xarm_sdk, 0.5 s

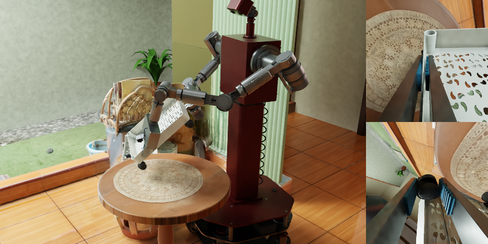R 540 -58 120, 84 -13 -52, -17 85 -49, 34. L 569 139 125, 17 -28 -94, -13 -96 26, 4. Camera 950 1678 847, -32 -88 -34, -94 34 0
right.set_servo_cartesian([540.4, -57.7, 119.5, -136.6, 44.3, -135.1])
right.set_gripper_position(393)
left.set_servo_cartesian([568.6, 139.2, 124.6, 164.5, -11.7, -4.5])
left.set_gripper_position(46)

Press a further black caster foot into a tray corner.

right.set_servo_cartesian([538.9, -57.9, 117.4, -136.1, 44.1, -134.8])
right.set_gripper_position(612)
left.set_servo_cartesian([565.8, 137.9, 120.6, 164.6, -11.5, -4.5])
left.set_gripper_position(0)
